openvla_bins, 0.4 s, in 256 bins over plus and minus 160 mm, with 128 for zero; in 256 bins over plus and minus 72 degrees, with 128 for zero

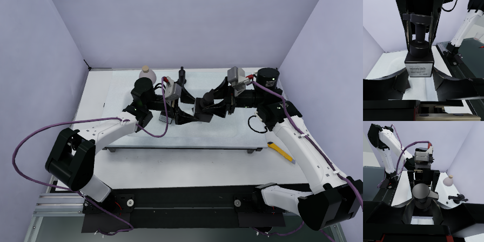R 82 -61 644, -99 -5 14, 10 -92 39, 42. L 57 -40 696, 99 6 -10, -10 90 -42, 64. Camera 854, 0 -51 -86

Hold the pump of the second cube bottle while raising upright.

127 121 128 126 128 128 104 127 130 133 123 126 128 132
